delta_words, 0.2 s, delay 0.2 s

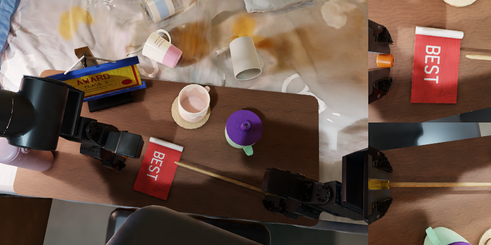R 218 804 28, -29 95 9, 31 0 95, 15. L -160 823 132, 25 97 -6, -25 0 -97, 22. Camera 925, 0 97 26, 100 0 0

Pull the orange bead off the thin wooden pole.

R close 15 L left 1 down 11 tipaway 0 close 22
